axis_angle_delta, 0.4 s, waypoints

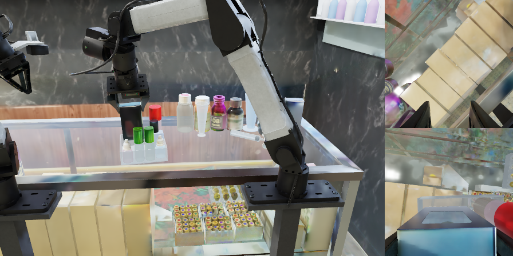R 256 66 131, 40 2 -92, 12 -99 3, 61. L 225 326 203, 26 -26 -93, -72 -69 -1, 33. Camera -561 -50 409, 92 -6 -39, -7 -100 0

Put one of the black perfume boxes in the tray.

right position: 0.1 0.1 0.2; rotation: 0.96 -0.28 0.00 1.9; gripper: 5.9
left position: 0.0 0.0 0.0; gripper: 3.2
